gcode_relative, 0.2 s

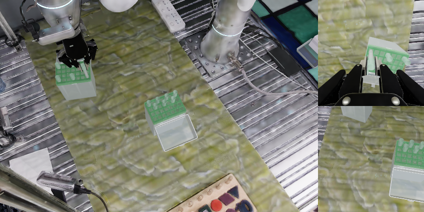R 564 -50 201, 0 0 -100, 100 -9 0, 14. Camera 615 528 1008, -23 -37 -90, -88 48 2

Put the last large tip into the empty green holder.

G91 G1 X0.9 Y0.4 Z-23.6 A0.0 B0.2 C-0.1 S0.0
